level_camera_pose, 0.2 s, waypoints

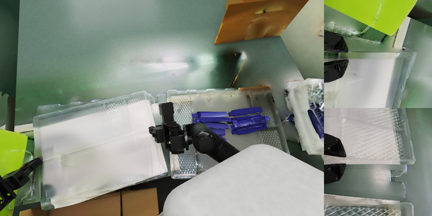R -37 826 217, -34 85 40, 93 25 26, 12. L -545 821 73, 0 78 62, 92 -25 31, 13. Camera 859, 0 93 36, 100 0 0
R491706304466585540593525526012 L364705268500578562592475531013

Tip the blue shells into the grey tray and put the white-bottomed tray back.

R487707301464585538592527527000 L363708266502578562592473530000
